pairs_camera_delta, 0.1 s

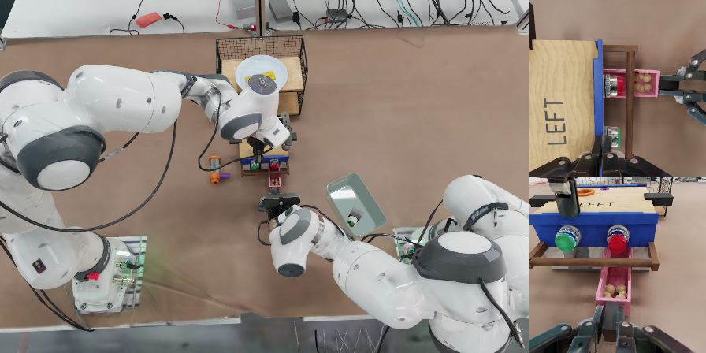R 37 56 1100, -6 -54 84, 100 -7 2, 15. L -26 -64 1056, -5 44 90, 8 90 -43, 0. Camera 1055, -1 -40 -91

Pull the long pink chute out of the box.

R: position x=-3 y=-5 z=+4 rotation rx=-0.4 ry=+0.0 rz=+0.1 grip=+10 | L: position x=-1 y=+3 z=+8 rotation rx=+0.1 ry=-0.3 rz=+0.2 grip=-1
